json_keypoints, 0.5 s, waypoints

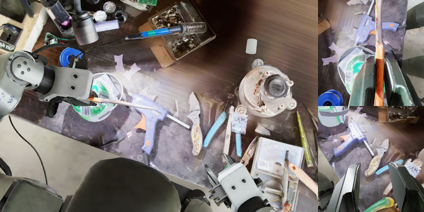R 176 -99 142, 48 68 -55, 82 -57 0, 31. L 196 167 141, 8 -67 -73, -98 -18 6, 9. Camera 111 -7 1017, 14 6 -99, 39 -92 0
{"right": {"points": [118.4, -180.5, 209.0, 154.9, -84.1, 142.3, 196.8, -113.4, 142.5]}, "left": {"points": [186.8, 248.2, 229.5, 181.8, 164.6, 142.3, 210.8, 170.0, 140.4]}}

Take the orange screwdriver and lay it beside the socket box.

{"right": {"points": [79.0, -152.7, 167.0, 157.5, -94.4, 92.8, 175.9, -142.5, 92.4]}, "left": {"points": [116.2, 395.2, 222.2, 153.4, 318.3, 137.4, 169.8, 329.7, 136.6]}}
